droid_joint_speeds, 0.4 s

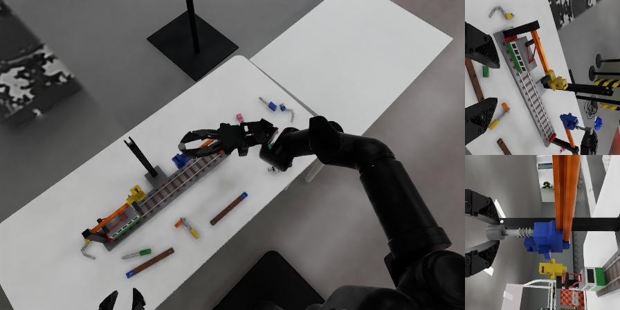R joints 104 -145 -34 -59 57 61 -43, 613 -142 240, 53 85 1, -85 53 0, 21. L joints -42 104 -70 -142 81 10 8, 394 227 270, 67 -49 -56, -59 -81 1, 38. Camera 242 6 1053, 28 -27 -92, -69 -72 0

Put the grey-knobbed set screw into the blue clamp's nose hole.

[0.10, -0.04, -0.03, 0.09, -0.05, 0.05, -0.03, 1.00, 0.00, 0.00, 0.00, 0.00, 0.00, 0.00, 0.00, 0.55]
